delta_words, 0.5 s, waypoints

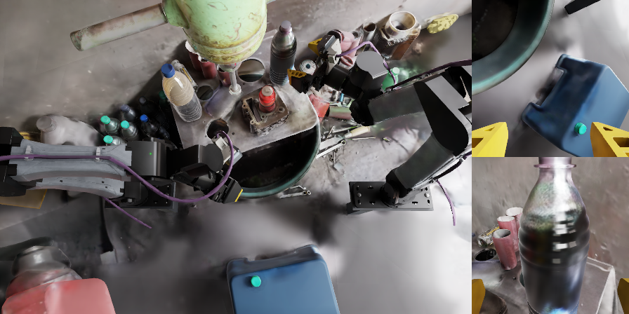R 117 656 473, -78 7 62, 62 -1 78, 92. L -84 699 135, 54 84 -8, 67 -48 -56, 56. Camera 812, -9 95 29, 100 9 0

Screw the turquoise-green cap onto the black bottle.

R left 22 down 20 away 26 cw 1 open 1 L right 41 down 60 near 110 tipnear 1 ccw 8 tipleft 19 close 1
